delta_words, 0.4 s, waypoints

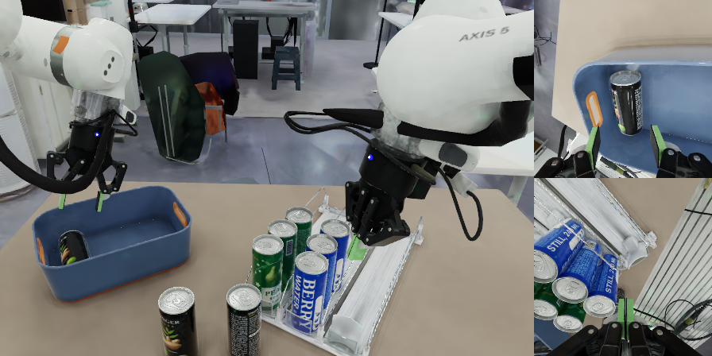R 138 372 455, -21 97 -6, 30 0 -95, 0. L -350 439 654, -21 91 -37, 85 35 40, 61. Camera 562, 1 49 87, 100 -3 0

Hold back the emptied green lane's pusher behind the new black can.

R right 1 down 1 near 9 cw 1 tipright 1 close 1 L left 8 down 3 away 1 ccw 3 tipleft 1 open 1
